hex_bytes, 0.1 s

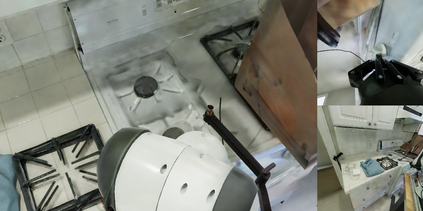R 145 1049 379, 20 89 41, -51 -26 82, 0. Camera 1013, 0 83 55, 100 0 0

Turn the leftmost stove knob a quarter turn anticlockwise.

81B7FE805800800800FFF
